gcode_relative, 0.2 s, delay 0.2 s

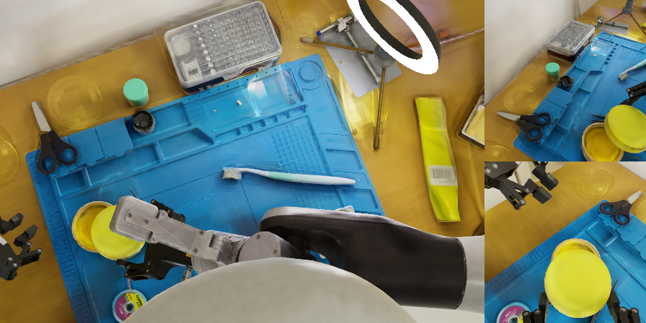R 308 65 73, 48 59 -65, 77 -63 0, 66. L 369 201 101, 38 -66 -64, -86 -50 1, 17. Camera 110 -8 1107, 23 -9 -97, -36 -93 0

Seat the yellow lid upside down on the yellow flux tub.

T1 G91 G1 X2.6 Y3.4 Z-8.1 A-0.2 B-0.3 C0.0 S58.8
T2 G91 G1 X0.0 Y0.0 Z0.0 A0.0 B0.0 C0.0 S17.9
